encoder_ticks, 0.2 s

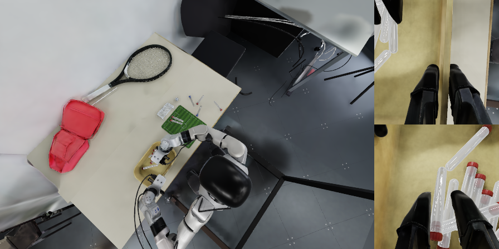R joints -79 -11 62 34 30 33 47, 282 127 31, -7 68 -73, 100 9 -1, 22. L joints -3 82 -5 -15 -23 7 -61, 210 190 50, 12 -54 -83, -99 -8 -9, 5. Camera 162 23 880, 15 -19 -97, -79 -61 0
1147,1928,2753,2433,2393,2424,2582,22,2013,2982,1987,1879,1782,2131,1350,5

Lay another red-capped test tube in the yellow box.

1151,1917,2745,2411,2400,2434,2574,23,2013,2982,1987,1879,1782,2131,1350,0
